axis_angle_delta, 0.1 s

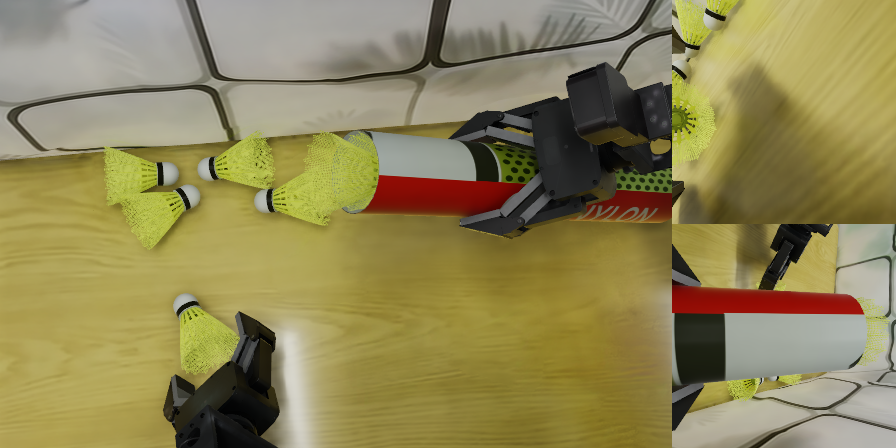R 390 -115 180, 3 84 -54, 100 2 8, 66. L 294 136 32, 73 17 -66, -52 77 -38, 88. Camera 152 27 844, 31 -4 -95, -11 -99 0

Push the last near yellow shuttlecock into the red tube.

right position: 0.0 0.0 0.0; gripper: 2.5
left position: 0.5 0.2 -0.3
